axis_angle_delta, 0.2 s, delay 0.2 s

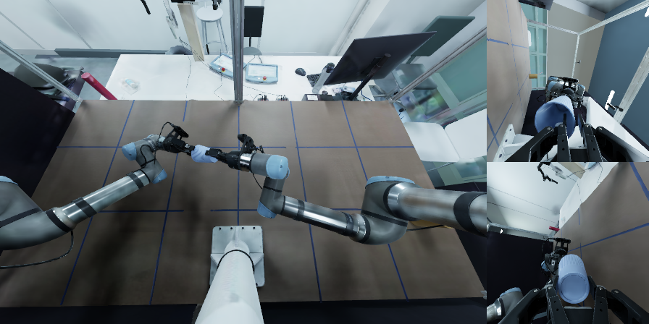R 431 103 262, 34 82 -46, -1 -49 -87, 62. L 464 188 256, -34 -87 35, 12 33 94, 26. Camera 191 -23 818, 35 -2 -94, -2 -100 1

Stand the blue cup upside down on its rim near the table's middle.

right position: -0.2 -0.6 -0.1; rotation: -0.94 0.34 0.00 1.4; gripper: 2.2
left position: 1.2 2.7 -1.2; gripper: 5.2
